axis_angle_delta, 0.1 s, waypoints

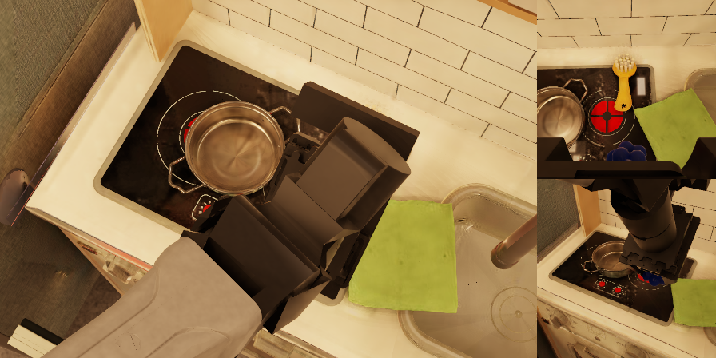R 261 -67 72, 56 0 -83, -1 -100 -1, 39. Camera 75 -113 766, 29 15 -94, 44 -90 0

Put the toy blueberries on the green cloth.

position: 1.8 -1.4 -0.2; rotation: -0.09 -0.62 0.78 3.9; gripper: 2.0
